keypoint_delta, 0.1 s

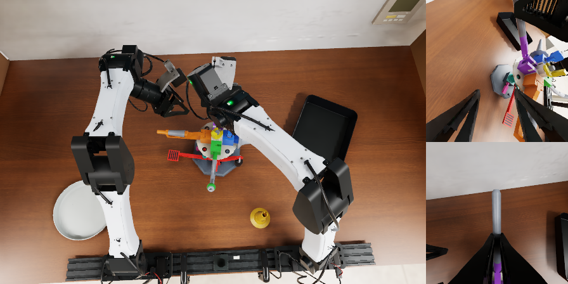R 27 684 437, 7 67 74, 99 1 -10, 11. L -92 735 405, 75 66 -2, 37 -44 -82, 55. Camera 903, 0 93 37, 100 0 0

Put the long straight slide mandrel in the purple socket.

R499503501512503496490502498 L500500500501498496498502504
